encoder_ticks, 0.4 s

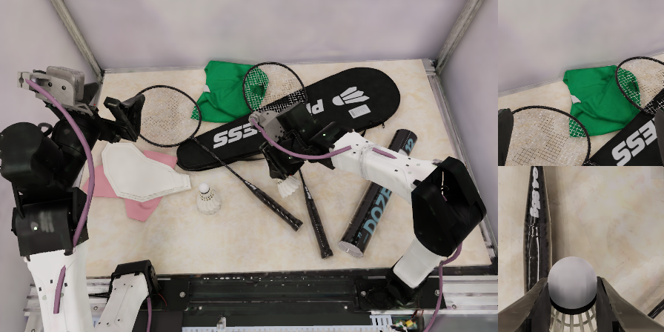R joints 40 96 71 -29 -11 -4, 291 -17 119, 29 52 -80, 77 -63 -13, 24. L joints 8 44 75 -25 25 0, 256 271 471, 96 -29 8, -28 -96 -3, 86. Camera -158 20 953, 48 3 -88, 0 -100 -4
2508,3138,2858,1715,1922,2000,24,2145,2554,2906,1762,2337,2045,86

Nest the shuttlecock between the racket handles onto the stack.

2515,2988,2621,2128,1872,2023,18,2145,2554,2906,1762,2337,2045,87
